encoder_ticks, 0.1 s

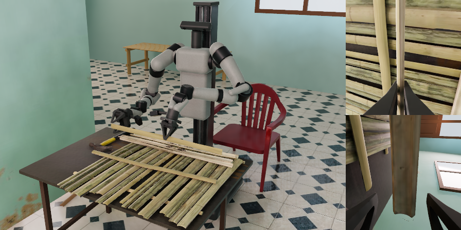R joints 24 35 -8 -138 -76 22 -23, 497 -213 141, 97 -3 -24, 24 0 97, 59. L joints -31 40 -43 -123 -41 52 -74, 504 81 144, 34 -15 -93, -94 2 -35, 7. Camera 1899 820 831, -84 -42 -34, -45 89 0
2316,2449,1954,481,1189,2299,1782,59,1698,2506,1558,648,1579,2641,1211,7

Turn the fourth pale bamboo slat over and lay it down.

2286,2473,1960,440,1213,2326,1608,60,1698,2506,1558,648,1579,2641,1211,0
